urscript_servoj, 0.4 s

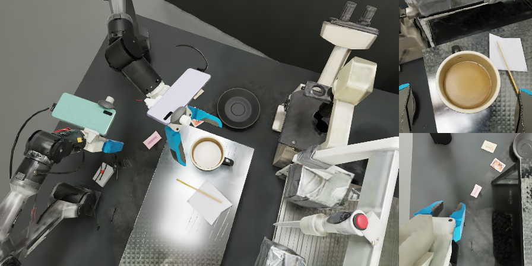R joints 86 47 -41 -2 63 137, 29 -82 95, 4 33 -94, 99 -15 -1, 51. L joints -61 88 -91 34 61 90, 326 -52 228, 65 -30 -69, -41 -91 1, 130. Camera 372 -244 1014, -7 27 -96, 96 26 0
servoj([1.5050, 0.8268, -0.7120, -0.0393, 1.0913, 2.3853]) # right
rq_move(166) # right
servoj([-1.0592, 1.5428, -1.5800, 0.5954, 1.0637, 1.5725]) # left
rq_move(31) # left

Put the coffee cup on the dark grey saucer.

rq_move(165) # right
servoj([-1.0137, 1.6030, -1.5495, 0.5838, 0.9725, 1.5808]) # left
rq_move(33) # left
